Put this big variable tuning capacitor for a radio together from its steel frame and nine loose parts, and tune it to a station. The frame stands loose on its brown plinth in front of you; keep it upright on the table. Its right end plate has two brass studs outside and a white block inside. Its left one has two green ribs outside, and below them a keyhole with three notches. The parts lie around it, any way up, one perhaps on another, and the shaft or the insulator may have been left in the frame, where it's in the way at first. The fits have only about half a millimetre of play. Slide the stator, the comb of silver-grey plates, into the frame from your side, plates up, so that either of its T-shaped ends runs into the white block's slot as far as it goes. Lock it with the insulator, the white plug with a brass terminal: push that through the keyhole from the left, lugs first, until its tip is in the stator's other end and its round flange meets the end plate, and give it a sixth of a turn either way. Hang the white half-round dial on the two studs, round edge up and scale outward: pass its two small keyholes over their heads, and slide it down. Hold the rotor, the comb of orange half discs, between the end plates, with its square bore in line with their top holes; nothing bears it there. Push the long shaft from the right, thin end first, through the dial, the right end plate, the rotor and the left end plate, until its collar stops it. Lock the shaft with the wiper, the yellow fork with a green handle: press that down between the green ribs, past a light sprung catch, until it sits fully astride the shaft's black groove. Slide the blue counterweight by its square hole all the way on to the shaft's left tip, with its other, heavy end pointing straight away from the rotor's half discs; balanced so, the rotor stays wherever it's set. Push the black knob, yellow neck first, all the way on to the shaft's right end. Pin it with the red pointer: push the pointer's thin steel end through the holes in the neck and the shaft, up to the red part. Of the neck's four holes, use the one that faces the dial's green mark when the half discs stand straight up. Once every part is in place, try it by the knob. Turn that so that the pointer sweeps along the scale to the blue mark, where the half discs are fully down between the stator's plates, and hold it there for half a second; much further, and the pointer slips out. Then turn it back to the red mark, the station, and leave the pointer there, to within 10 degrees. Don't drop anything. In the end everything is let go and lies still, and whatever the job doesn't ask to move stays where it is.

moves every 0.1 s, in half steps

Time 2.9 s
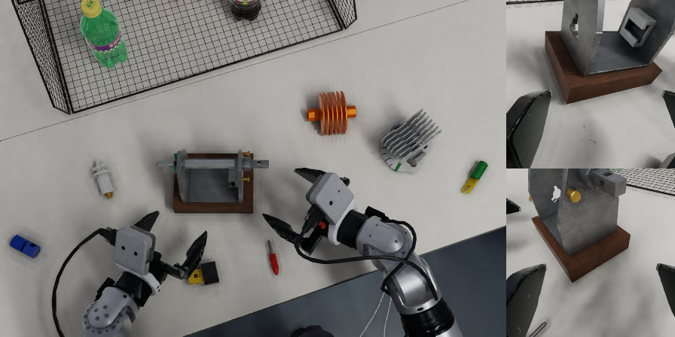C572 R509713311421534552557507582082e563705248 L473718301547531582588477458082e453707220

R500494502515498494500
R497488504530494487500
R497480508556490477500
R497474508571486471500
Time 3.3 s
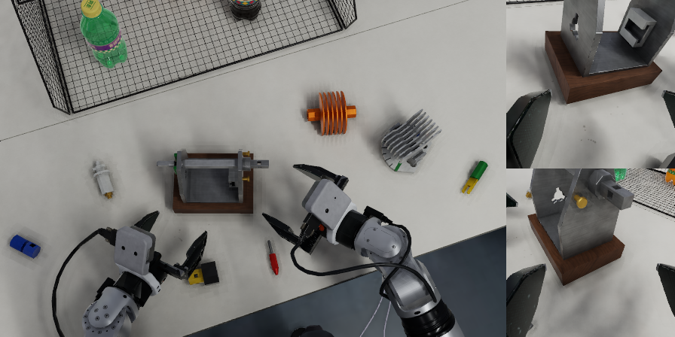C572 R508711312422529555553486584082e564704247 L473718301547531582588477458082e453707220

R495474507580484468487
R497478506580484468487
R497480504580484468479
R497482504580484468485
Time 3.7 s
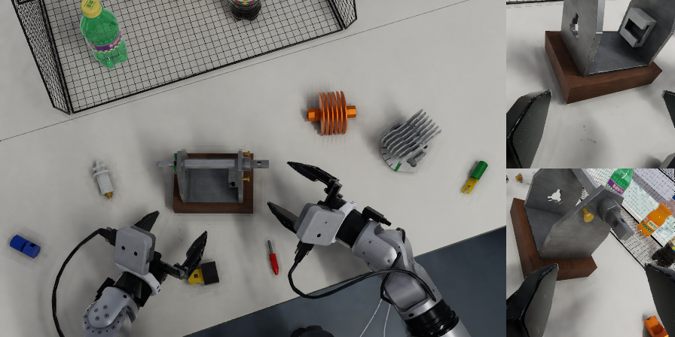C572 R508707313421517559539441570060e567703246 L473718301547531582588477458082e453707220

R495482503580486466478
R495482503580486466485
R493482503580484466484
R493486503580484468491
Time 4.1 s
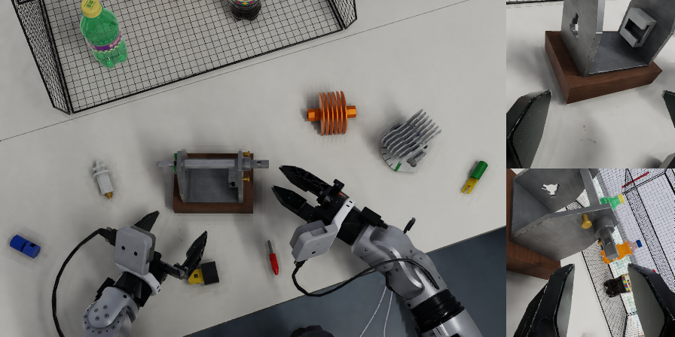C572 R507704315418504557520408535037e568701250 L473718301547531582588477458082e453707220

R493490503571486471495
R493494503565488472500
R491496507548490477500
R489498508535494483500
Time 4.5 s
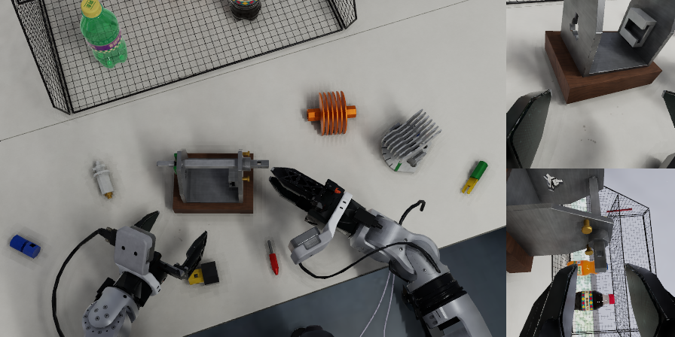C572 R505702315414497551504400501035e568699254 L473718301547531582588477458082e453707220

R494500509517498493500
R501498506509500497500
R501496504
R501494504
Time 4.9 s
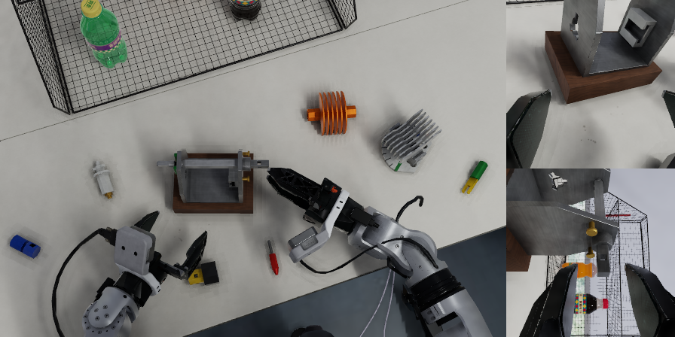C572 R504703316413497549501400497035e568699255 L473718301547531582588477458082e453707220

R503494505
R503494505
R503494505
R503496505
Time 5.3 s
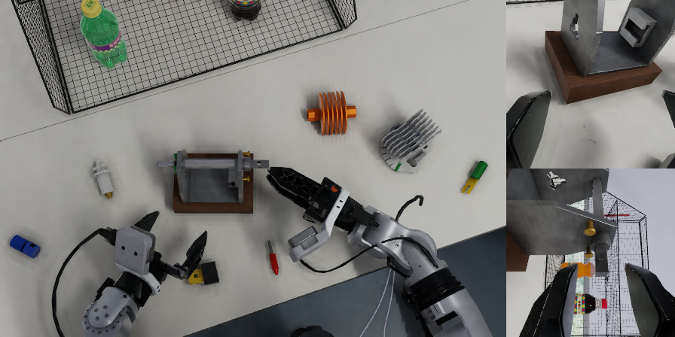C572 R504702316413497549502400496035e568699255 L473718301547531582588477458082e453707220

R504498503
R502498502
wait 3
R493500505496500499500
R484500510492500497500
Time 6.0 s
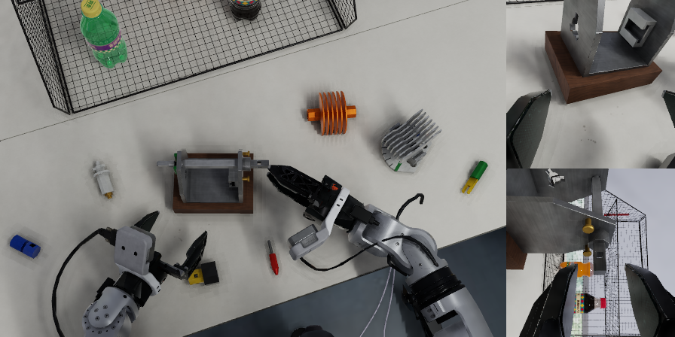C572 R504702317413497550501400496035e567698256 L473718301547531582588477458082e453707220

R482500511490500498500
R485502506492500501500
R487504504
R485502504
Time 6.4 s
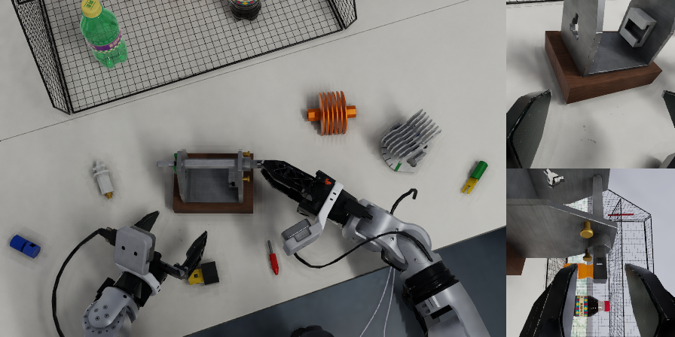C572 R502702318413499550500400499035e566698258 L473718301547531582588477458082e453707220

R483502505
R483502507
R487504504
R492504501498500500465
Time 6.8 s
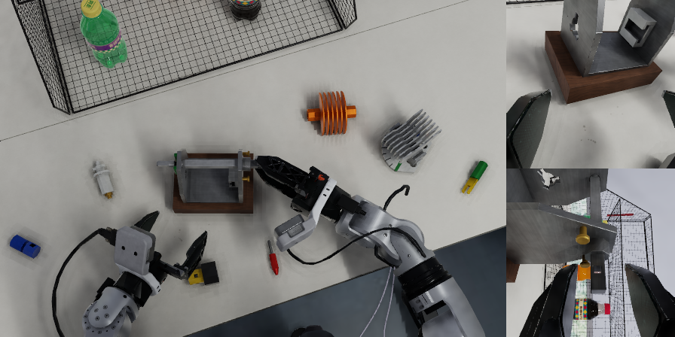C572 R500701319413499550501400499035e564699259 L473718301547531582588477458082e453707220

R496506499498500498465
R494504497500500500480
R494500497500498500491
R494500497500498500491
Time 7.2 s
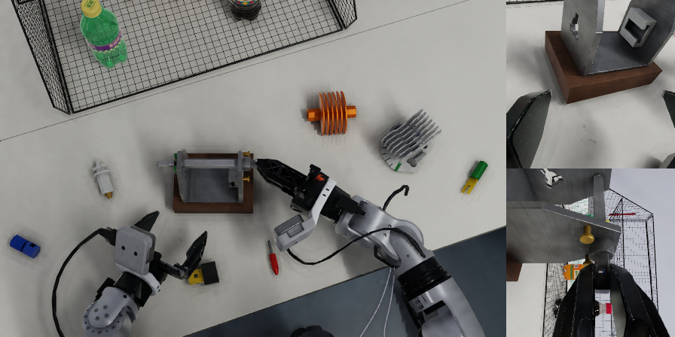C572 R500702320414500550500400500010e564699259 L473718301547531582588477458082e453707220

R496500497500498500491
R496500497
R496500497
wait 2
R506500499
R516500499
R524500500
R531500499
